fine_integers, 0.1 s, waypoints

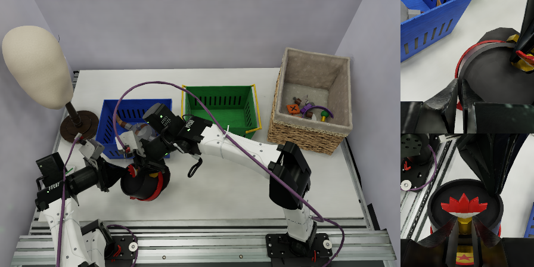R 177 184 196, -30 79 -54, 94 34 -1, 15. L 200 243 157, 64 -70 -32, -65 -71 27, 5. Camera -162 3 941, 53 0 -85, -1 -100 0
17691,18351,19597,-12760,-18188,-6894,1508,19992,24300,15656,20629,-5709,13047,533

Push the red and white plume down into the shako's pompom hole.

17581,18198,19413,-12943,-18171,-6784,0,19934,24258,15603,20639,-5732,13041,0
